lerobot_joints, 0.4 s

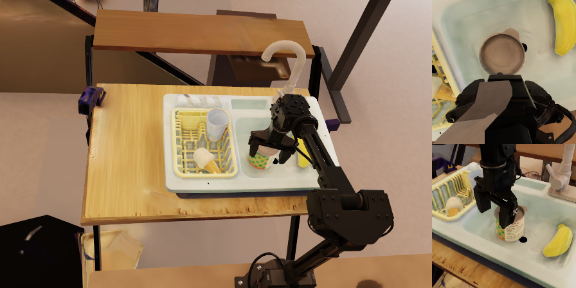R joints 2 -8 24 1 72 13, 261 13 80, -1 2 -100, -21 -98 -2, 52. Camera -219 237 752, 59 -13 -80, -3 -99 14
{"j1.pos": 2.1, "j2.pos": -8.1, "j3.pos": 24.2, "j4.pos": 1.4, "j5.pos": 72.4, "j6.pos": 12.8, "grip.pos": 100}

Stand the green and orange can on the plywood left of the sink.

{"j1.pos": 2.5, "j2.pos": -7.7, "j3.pos": 24.1, "j4.pos": 0.9, "j5.pos": 71.6, "j6.pos": 13.0, "grip.pos": 100}
